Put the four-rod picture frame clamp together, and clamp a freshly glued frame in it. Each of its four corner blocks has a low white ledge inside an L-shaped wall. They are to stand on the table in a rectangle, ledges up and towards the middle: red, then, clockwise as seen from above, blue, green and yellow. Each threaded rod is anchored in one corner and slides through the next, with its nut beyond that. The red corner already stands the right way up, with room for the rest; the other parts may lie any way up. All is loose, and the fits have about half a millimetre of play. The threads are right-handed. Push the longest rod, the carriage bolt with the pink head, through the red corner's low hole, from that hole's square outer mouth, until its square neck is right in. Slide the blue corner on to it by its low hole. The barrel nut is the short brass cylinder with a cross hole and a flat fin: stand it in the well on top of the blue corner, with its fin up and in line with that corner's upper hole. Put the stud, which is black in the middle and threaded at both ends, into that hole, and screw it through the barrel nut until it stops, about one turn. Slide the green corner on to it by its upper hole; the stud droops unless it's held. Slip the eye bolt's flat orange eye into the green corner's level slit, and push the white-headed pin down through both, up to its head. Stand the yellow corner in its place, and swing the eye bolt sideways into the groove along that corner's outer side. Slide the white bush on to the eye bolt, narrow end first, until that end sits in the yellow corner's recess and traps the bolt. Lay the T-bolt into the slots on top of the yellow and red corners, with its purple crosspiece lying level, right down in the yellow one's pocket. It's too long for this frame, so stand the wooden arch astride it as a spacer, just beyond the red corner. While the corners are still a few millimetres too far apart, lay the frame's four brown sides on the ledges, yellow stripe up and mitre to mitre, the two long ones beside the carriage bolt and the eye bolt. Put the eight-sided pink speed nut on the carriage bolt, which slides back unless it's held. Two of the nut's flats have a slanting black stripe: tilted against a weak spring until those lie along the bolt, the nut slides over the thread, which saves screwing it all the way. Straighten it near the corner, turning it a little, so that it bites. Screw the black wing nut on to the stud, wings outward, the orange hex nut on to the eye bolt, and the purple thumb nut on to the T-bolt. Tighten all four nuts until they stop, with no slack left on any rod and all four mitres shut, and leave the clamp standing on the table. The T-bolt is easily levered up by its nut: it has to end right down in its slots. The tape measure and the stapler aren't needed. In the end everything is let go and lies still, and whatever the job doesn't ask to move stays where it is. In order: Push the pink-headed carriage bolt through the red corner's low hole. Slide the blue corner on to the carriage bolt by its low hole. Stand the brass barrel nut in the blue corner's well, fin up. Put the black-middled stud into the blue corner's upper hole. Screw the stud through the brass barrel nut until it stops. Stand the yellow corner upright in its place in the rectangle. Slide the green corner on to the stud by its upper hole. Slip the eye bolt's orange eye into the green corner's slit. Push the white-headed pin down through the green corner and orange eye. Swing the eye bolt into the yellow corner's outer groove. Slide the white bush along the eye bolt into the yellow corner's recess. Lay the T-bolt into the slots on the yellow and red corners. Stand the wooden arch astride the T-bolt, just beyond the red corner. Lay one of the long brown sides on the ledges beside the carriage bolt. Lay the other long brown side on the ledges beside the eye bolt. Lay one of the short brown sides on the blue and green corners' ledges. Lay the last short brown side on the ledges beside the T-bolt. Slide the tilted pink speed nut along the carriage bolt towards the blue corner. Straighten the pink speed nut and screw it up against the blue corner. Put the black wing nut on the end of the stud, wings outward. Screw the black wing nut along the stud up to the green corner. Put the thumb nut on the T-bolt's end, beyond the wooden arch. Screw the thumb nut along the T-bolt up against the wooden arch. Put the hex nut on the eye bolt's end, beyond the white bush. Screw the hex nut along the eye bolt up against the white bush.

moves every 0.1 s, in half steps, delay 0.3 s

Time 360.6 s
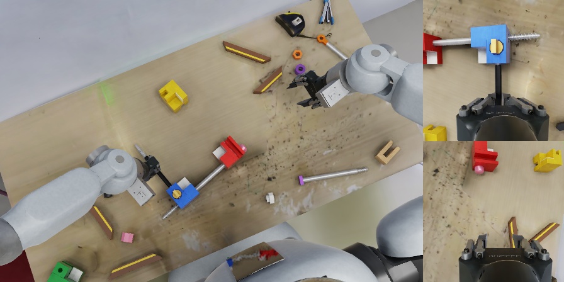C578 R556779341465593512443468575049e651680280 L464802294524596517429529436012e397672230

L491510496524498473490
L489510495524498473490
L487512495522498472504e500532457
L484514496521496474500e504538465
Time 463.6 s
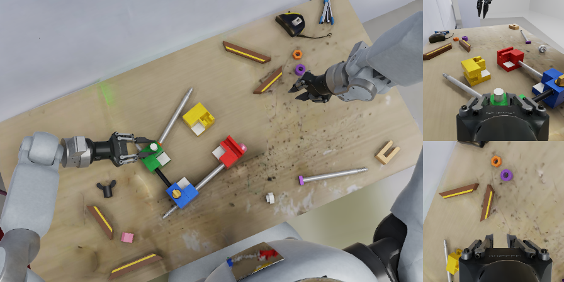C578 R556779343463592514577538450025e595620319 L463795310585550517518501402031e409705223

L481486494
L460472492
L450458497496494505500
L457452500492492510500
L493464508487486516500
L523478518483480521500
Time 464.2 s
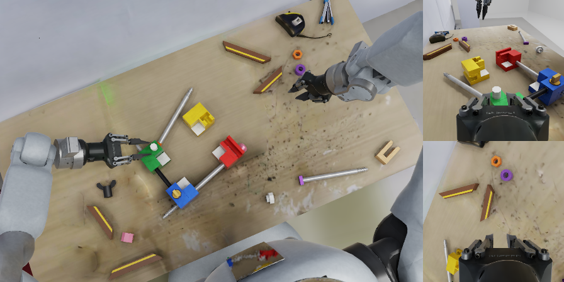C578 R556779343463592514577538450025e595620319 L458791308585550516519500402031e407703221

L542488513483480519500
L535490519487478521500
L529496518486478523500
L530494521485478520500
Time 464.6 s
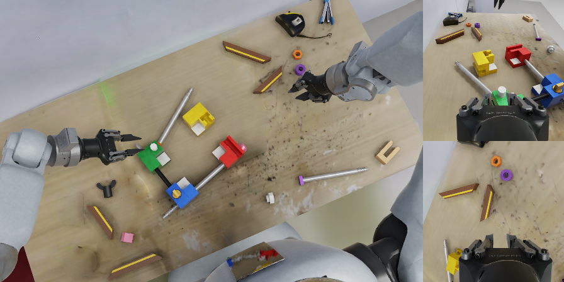C578 R556779343463592514577538450025e595620319 L454787310576561520531492405031e401697216

L528496520485476520500
L530496523485476520500
L525494523487476521500
L515494526487476521500
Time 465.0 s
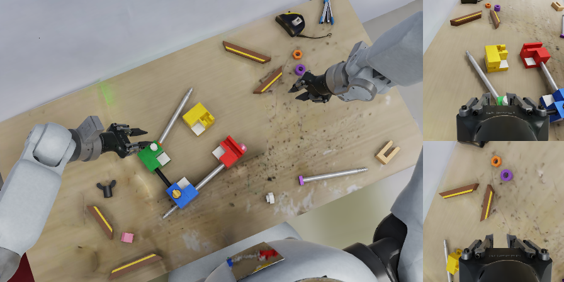C578 R556779343463592514577538450025e595620319 L459787315558577526553488416031e400694215

L518494525485476520500
L522494526485476522500e493336638
L505514519483474530500e520342647
L498526514485474531500e543386626
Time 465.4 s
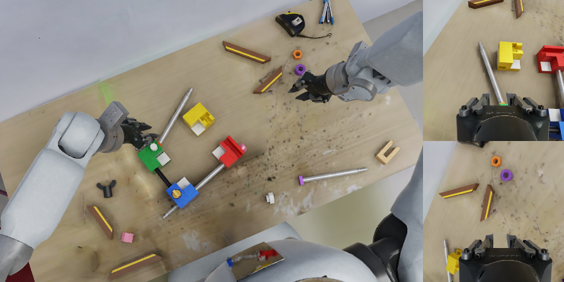C578 R556779343463592514577538450025e595620319 L464787320541587526570488429031e402692222

L495522507488482523500e540436581
L498516506495490513500
L500518506498490510500
L507518505498492506500e522490531
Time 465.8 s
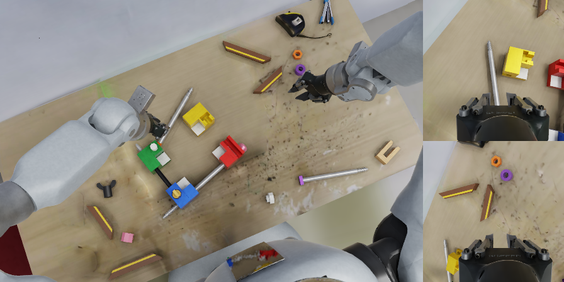C578 R556779343463592514577538450025e595620319 L468789324525594523582492443031e404670245

L507512505498494504500e522482531
L495508507500496506500
L500508504498496504500
L503510503498496504500e522480526
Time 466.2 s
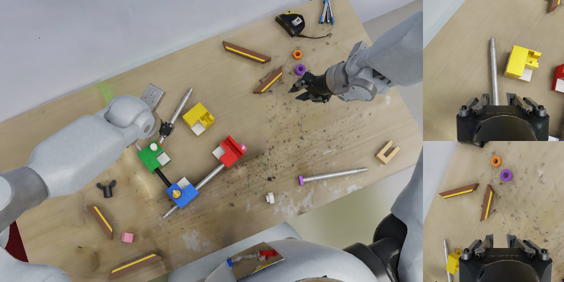C578 R556779343463592514577538450025e595620319 L470793325517596522586496450031e410667253

L503508503498496504500e526472532
L498506506500496506500
L494504504
Le512482513
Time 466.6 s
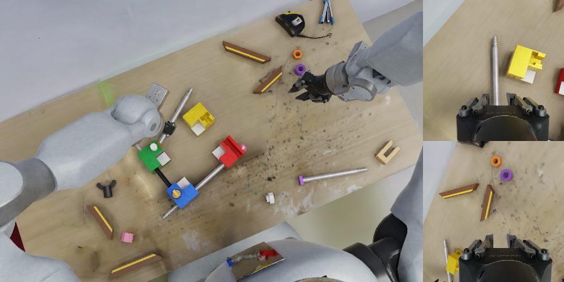C578 R556779343463592514577538450025e595620319 L471795326514597521588498452031e413665257

Le511480511
hold
hold
hold
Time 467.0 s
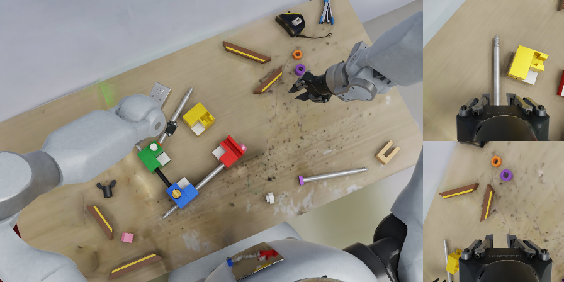C578 R556779343463592514577538450025e595620319 L470795326511597521589500454031e416662260

hold
L501528507
L501558513503500497500
L506564507
L509554504e532524522
L522528498500512500500e531498526
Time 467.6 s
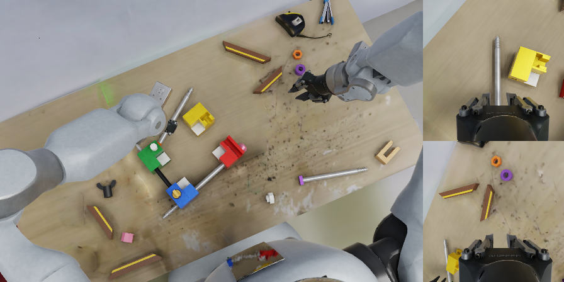C578 R556779343463592514577538450025e595620319 L471799328512597522589499454031e418663262

L521508487500526500500
L517498485502528501500
L522498483500528500500
L520500482500524500500
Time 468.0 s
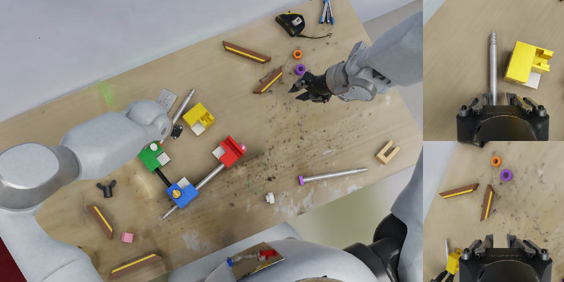C578 R556779343463592514577538450025e595620319 L474807327514597522585499448031e423667265

L512498486500520500500
L511496485500518500500
L512494487500518500500
L509474493498510499500
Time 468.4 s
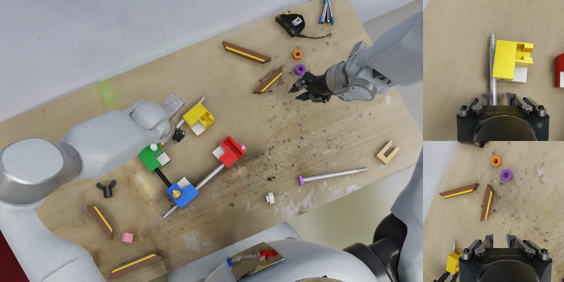C578 R556779343463592514577538450025e595620319 L478807325518596519574500433032e425664267

L502452501
L498436504
L498432499
L503458497
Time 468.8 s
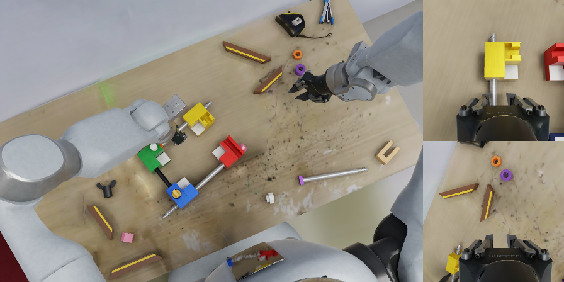C578 R556779343463592514577538450025e595620319 L479803323520597517568499427032e425660267

L503488497
L502502494
hold
hold
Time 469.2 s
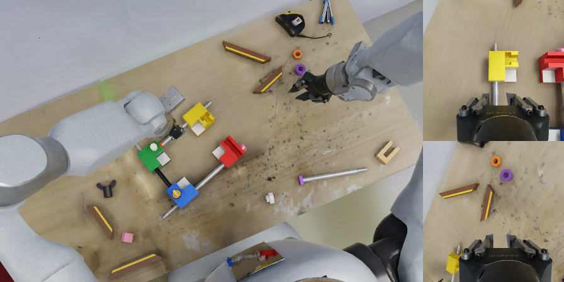C578 R556779343463592514577538450025e595620319 L479793324520596517568499427032e423653266

R494506472496508500530 L495488474499502502518
R489512442492516499530 L493478449499504502518
R489514433490514498520 L496478451500506500512
R489514433487514499505 L492482445500506500500
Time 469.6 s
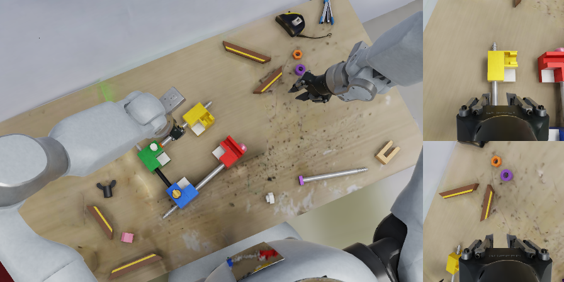C578 R556779343464592515577538448030e595620319 L479793323520597517568499426034e422652265

R489516431487520499500 L485480437500506500500e485454479
R488518424486522498500 L479480429498508499500e486450477
R487518421486520498500 L478486428500508500500
R488516424487520499500e538532503 L478494426500508500500
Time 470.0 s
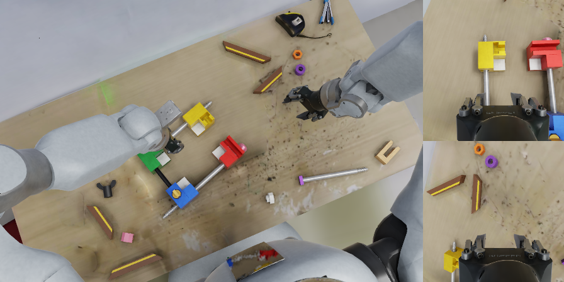C578 R555781332467593513570534437054e596621320 L476788313520597517565500424049e417647260

R489516422487520499500e545536501 L481496425498508499500
R489516422486522498500 L479496429498508499500
R486516423486522498500 L477498430500508500500
R487516426487520501500 L479498431500506500500
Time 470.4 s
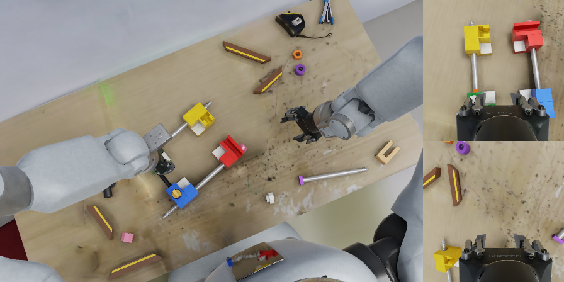C578 R553785318470595510560527424054e600626321 L471786299521597516561500421049e412640254

R488516424487520501500 L479498429498506499500
R490518425486522498500 L479500429498508499500
R488516424486522498500 L479500429500508500500
R489516426487520499500 L479498429500506500500
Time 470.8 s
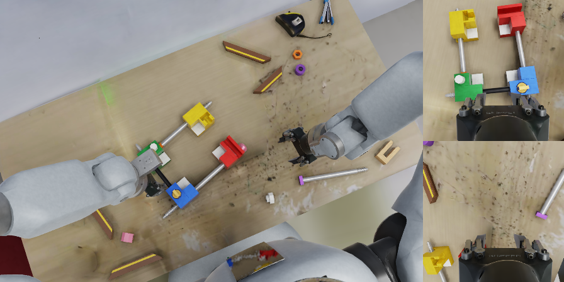C578 R551788305472596507548520415054e603633322 L467786287521597515557500418049e408637248

R490516425487520499500 L479498429498506499500
R491516427486522498500 L481500431498506499500
R492514436487518499500 L479500431500506500500e474498448
R492512447490516498500 L479498431500508500500e472498441
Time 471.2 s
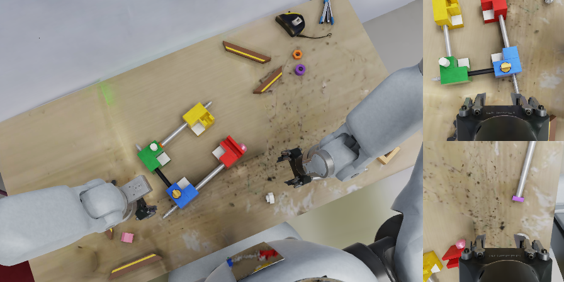C578 R550792290475597502532511406054e605644324 L461786271522597513552500415049e403634239

R494512450490516498500 L479498429498506499500
R495506470494508500500 L481502431499506497500
R499502487 L479506431498506499500
L477506430500506500500
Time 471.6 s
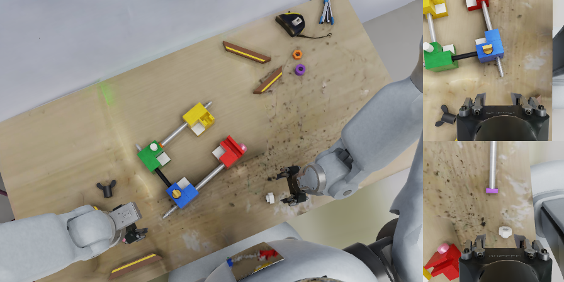C578 R548795278476597498519503402054e606654324 L456786257522597512547500412049e398633229

L488502461e487502458
L488510461498502499500e485512457
L485516457500506500500
L483518452
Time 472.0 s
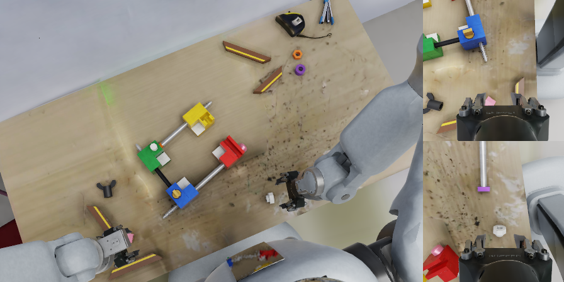C578 R548796276476597497517501401054e607656324 L452787245523597511543500410049e396632222

L485516462500502500500e488514465
L490510477e489514463
L492510482
L491512485500502500500
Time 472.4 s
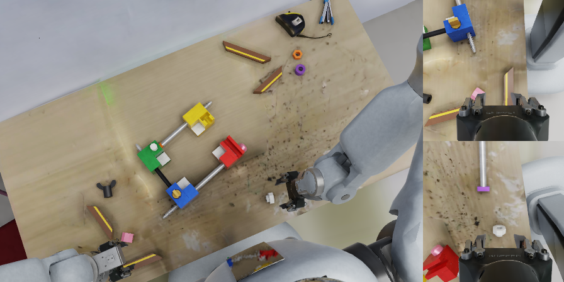C578 R548796275476597497517501401054e607656324 L449789237524597510541499409049e394634216

L494512482
L495510487e492516467
L496508490500502500500e491516459
L496506494
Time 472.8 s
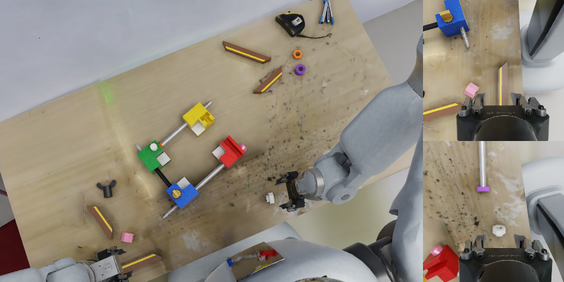C578 R548796275476597497517501401054e607656324 L447792232524597510539499408049e392636211

L495506496
L497506492
L497506492e494512472
L498506495e494514467
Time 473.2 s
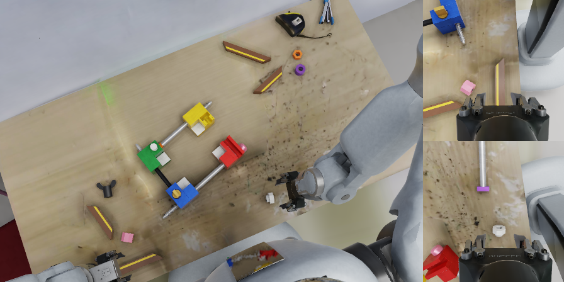C578 R548796275476597497517501401054e607656324 L446793229524597509538499408049e391638206

hold
hold
hold
hold
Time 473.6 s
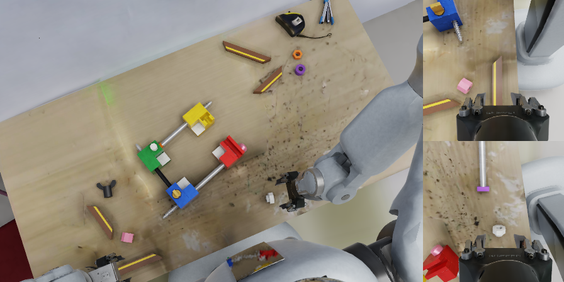C578 R548796275476597497517501401054e607656324 L446794228524597509539499408049e390640202

R496520500501500503500
R494538500500502504500
R499534502
R496528505
R490526504
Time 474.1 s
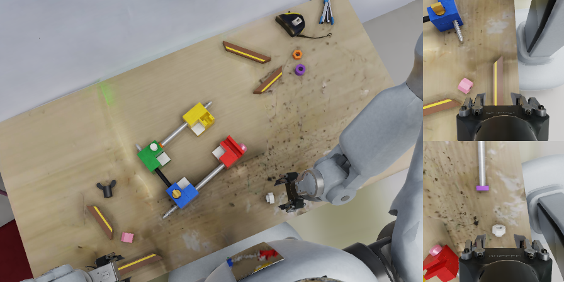C578 R547798275475597497516501401054e606658324 L446794228524597509539499408049e390640202

R492526503
R495518502
R495514502
R493512501
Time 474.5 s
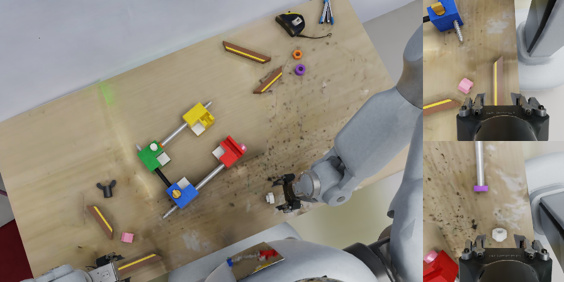C578 R546804275475597497516501401054e604664325 L446794228524597509539499408049e390640202

R495512502
R496512500
R495512502
R495512502
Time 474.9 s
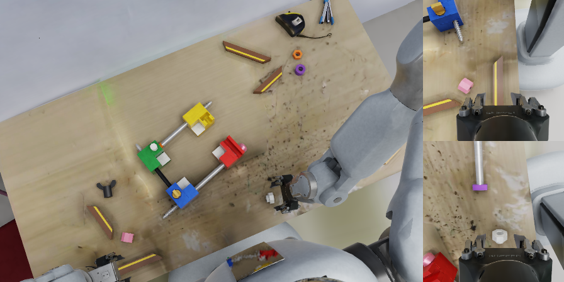C578 R545806275475597497516501401054e602666325 L446794228524597509539499408049e390640202

R495510502
R497506501499500502460
R497502501499500502460
R501502503500500500460
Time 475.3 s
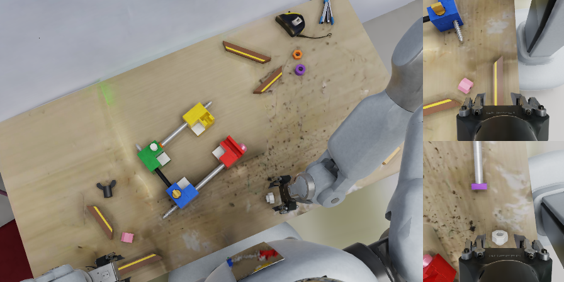C578 R545809274475597497516501401054e601668325 L446794228524597509539499408049e390640202

R500502504500500500471
R500502504500500500471
R500502504500500500471
R500502504
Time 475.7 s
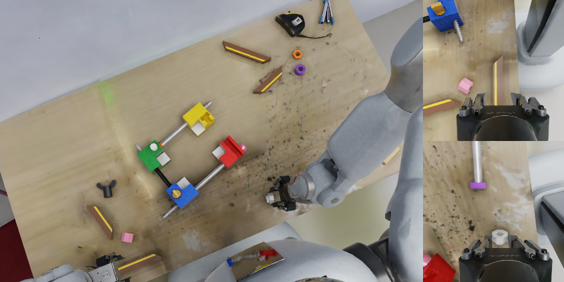C578 R544809274474596496516501401029e601669325 L446794228524597509539499408049e390640202

R500502504
R500502504
R500502504
R500502504
R500502504
R500502504
R500502504
R500502504
R500502504
R500502504
R500502504
R500502504
R498472504
R496442505
R483422525502496501490
R476418548500490500490
R470442568502488501490
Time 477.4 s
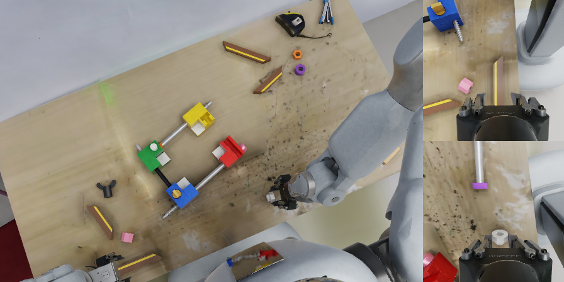C578 R544806275474597497516501401029e602665325 L446794228524597509539499408049e390640202

R470468574504488502490
R472480575504488502490e492456499
R479488552504492502490e496476498
R476496553503492499490
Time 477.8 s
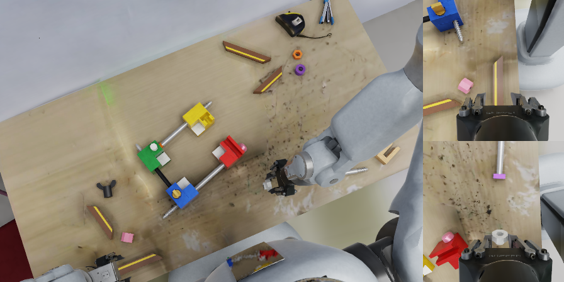C578 R540793283475597494522499402030e604650325 L446794228524597509539499408049e390640202

R472500558501488498490
R463498580504488502490
R480500550504492502490
R478500554504492502490
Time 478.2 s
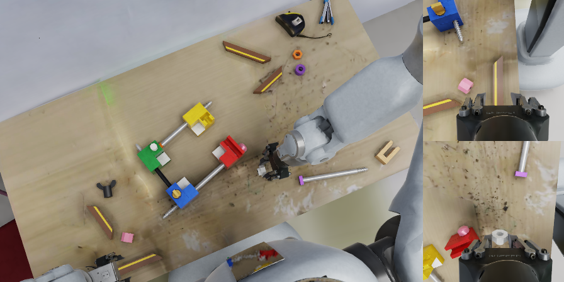C578 R537791291476597492528499404030e602645325 L446794228524597509539499408049e390640202

R470500557500488500490
R461498579504486500490
R475498550504492502490
R478498549502492501490e486498503
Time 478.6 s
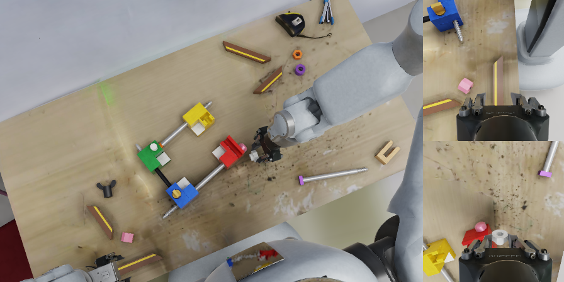C578 R531791303476597490536499407030e596642326 L446794228524597509539499408049e390640202

R473500556500488500490
R463498575504488502490
R479500546502492501490
R479502546502492501490
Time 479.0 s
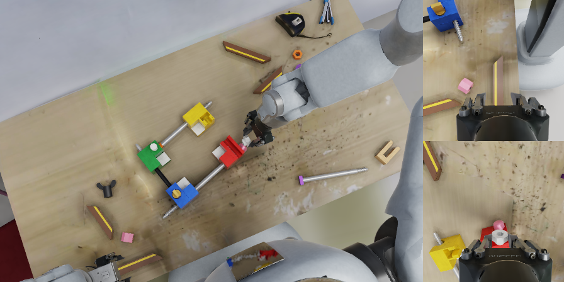C578 R526791312477597488542499409030e591640327 L446794228524597509539499408049e390640202

R472504553500488500490
R463502574503486499490
R478500549503492499490
R478508547502494501490
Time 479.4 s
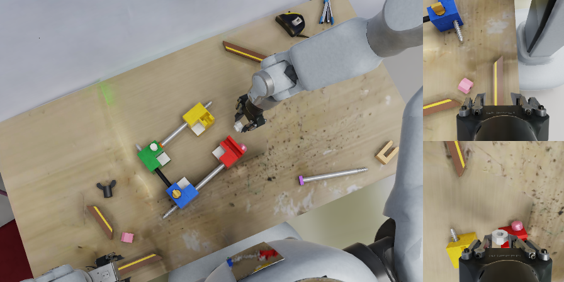C578 R521791322477596487549500413030e586640328 L446794228524597509539499408049e390640202

R475520550500488500490
R468522567502488501490
R469530561502490501490
R474538552503490499490
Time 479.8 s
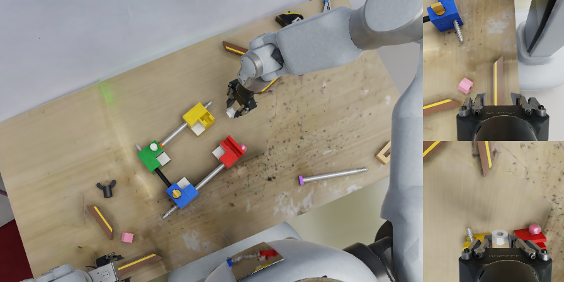C578 R515792334478596485556500417029e579643329 L446794228524597509539499408049e390640202

R480536537502492501490
R484528533502494501490e487542501
R492518520
R487516510
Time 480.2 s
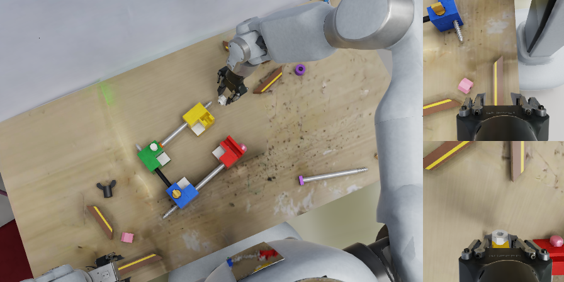C578 R509798345479596484563500422029e571651329 L446794228524597509539499408049e390640202

R490518504500496500490
R492518503
R493514506
R494512504
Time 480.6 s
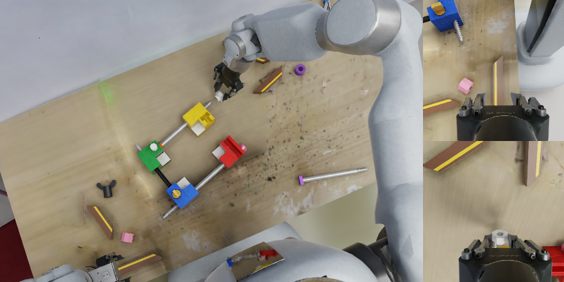C578 R508802348479597484564501423029e569656329 L446794228524597509539499408049e390640202

R493512501e504520500
R494510500500496500490e506520500
R495510502
R496508505
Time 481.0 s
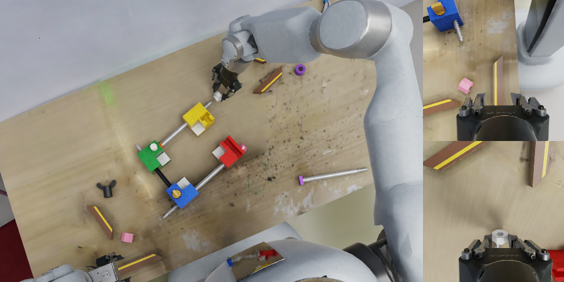C578 R507805349480597483565501424029e567660329 L446794228524597509539499408049e390640202

R497506501
hold
hold
hold
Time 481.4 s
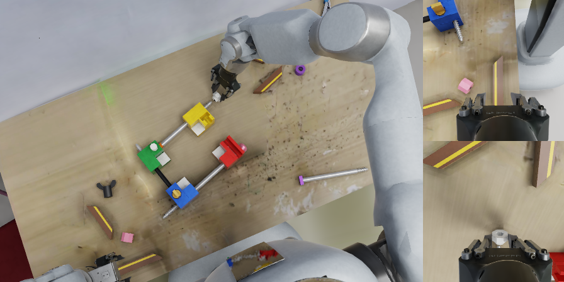C578 R506807349480597483566500425029e568663329 L446794228524597509539499408049e390640202

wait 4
R493498495
R489498491499498502490
R487498490
R490500492
R491500490
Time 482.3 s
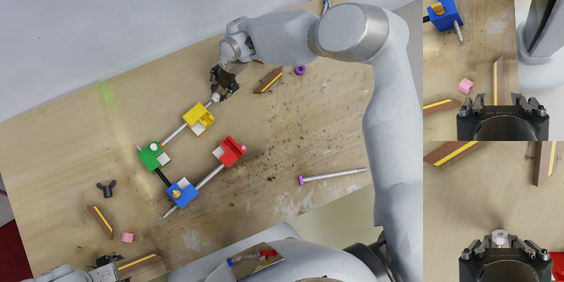C578 R505807349480597483566501425030e567663329 L446794228524597509539499408049e390640202

R492500488
R491500490e509508499
R491500490e511510500
R492500488
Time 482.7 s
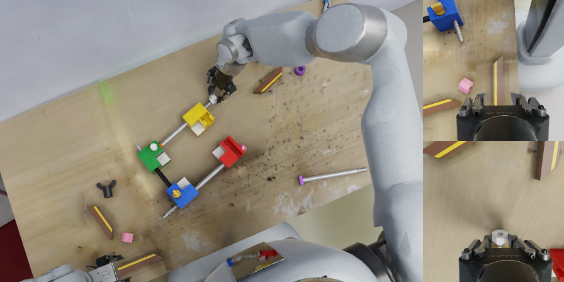C578 R503807348480596483567501426030e566663329 L446794228524597509539499408049e390640202

R491500485
R493500491
R495500491
R496500494
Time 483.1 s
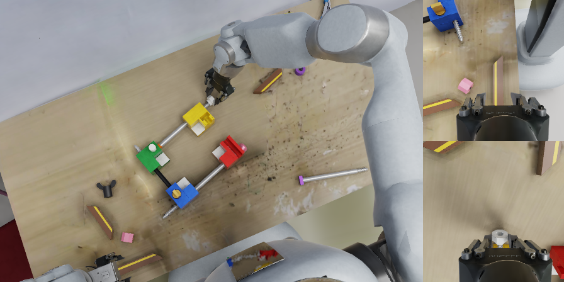C578 R502807347480596483567501426030e567664329 L446794228524597509539499408049e390640202

R498500495
R498500495
R498500495
R498500495
R498500495
R498500495
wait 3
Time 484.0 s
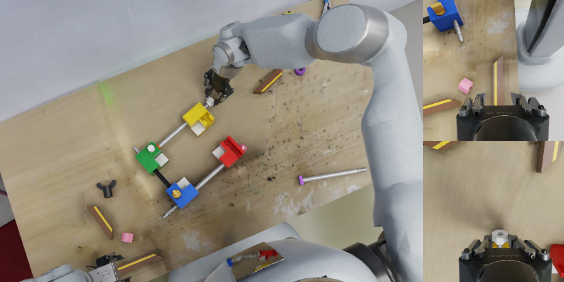C578 R501807346480596483567501426030e567664329 L446794228524597509539499408049e390640202

hold
R500500500 L499500530501496498460
R501500503 L497500559503492499460
L494498556502494501463
L496498552501492498482e498514499
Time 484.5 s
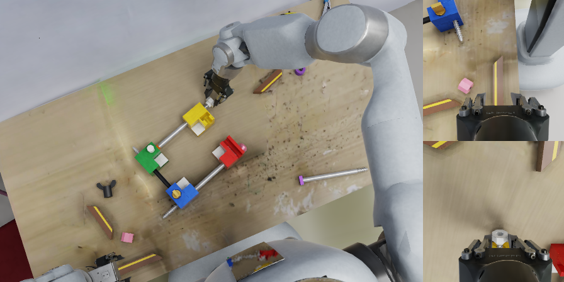C578 R501807345480596483567501426030e567664329 L446794229524597509539499408043e390641202

R503502503 L497500566503490499500e497518501
R503502503 L495500576503488499500
R503500503 L498498551501494498500
R502500505e513508501 L494500552503494499500
